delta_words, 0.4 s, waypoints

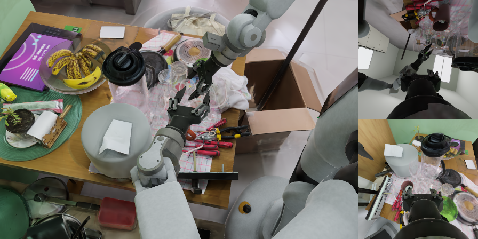R 27 865 650, -53 85 -5, -10 -1 99, 77. L 47 711 530, 36 17 92, -92 20 33, 70. Camera 1040, 0 85 52, 100 0 0

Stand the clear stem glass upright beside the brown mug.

R right 19 up 30 away 1 tipnear 1 open 1 L right 0 tipaway 0
